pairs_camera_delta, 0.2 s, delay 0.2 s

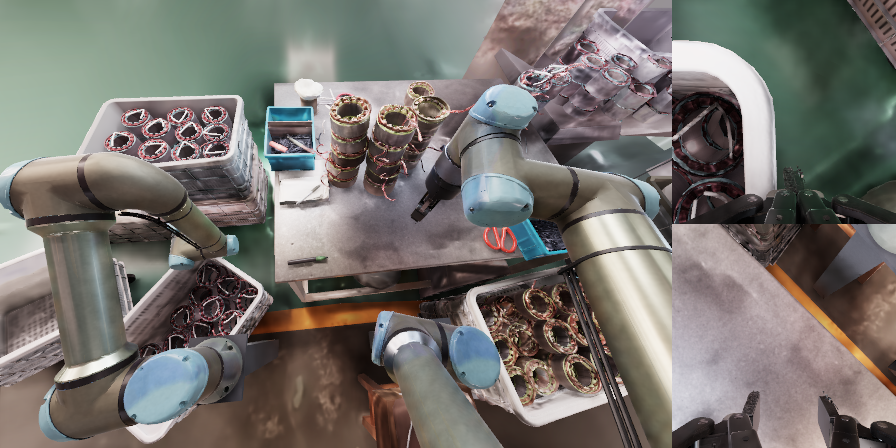R 226 -35 597, -5 42 91, -65 68 -35, 48. L -576 128 1076, -6 42 90, 52 -76 39, 0. Camera 1496, 5 -43 -90

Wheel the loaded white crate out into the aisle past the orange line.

R: position x=+0 y=+0 z=+0 grip=+1 | L: position x=-5 y=+9 z=-3 rotation rx=-0.4 ry=-0.3 rz=-0.7
